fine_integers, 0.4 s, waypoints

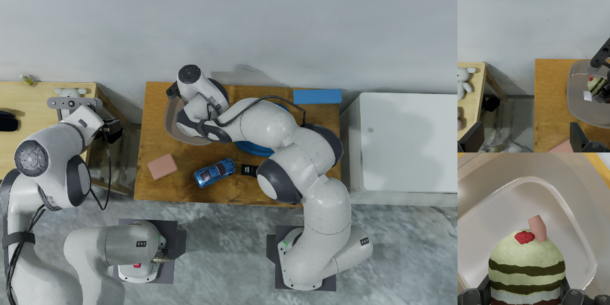R 493 117 68, -1 1 -100, 76 -65 -1, 65. L 352 362 406, 50 -2 -87, 0 -100 2, 88. Camera 69 -19 1358, 21 0 -98, 4 -100 0
49322,11694,6817,-28428,-13076,96,6458,35166,36205,40641,30148,135,8029,8780

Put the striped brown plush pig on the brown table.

49042,8276,14826,-28561,-13141,87,2461,35165,36203,40643,30147,133,8029,8780
